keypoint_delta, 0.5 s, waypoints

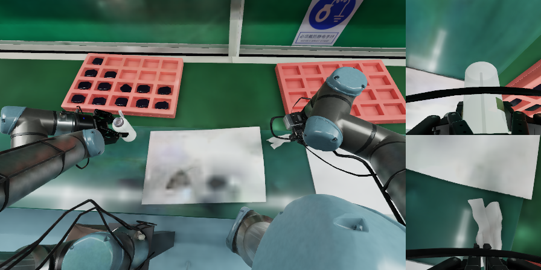R 319 663 301, 0 100 0, -20 0 98, 7. L -317 649 341, 64 71 28, -40 -1 92, 56. Camera 752, -2 90 43, 100 3 0

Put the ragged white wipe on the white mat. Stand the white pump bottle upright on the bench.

R511542444497500504500500490 L473532500522499456487498528
